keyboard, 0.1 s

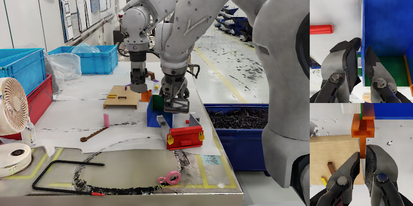R -54 320 905, 3 100 3, -14 3 -99, 6. L 59 346 802, 3 96 28, -99 0 12, 3. Camera 400, 0 38 93, 100 0 0

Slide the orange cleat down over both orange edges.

R> f2 x6 L> x3
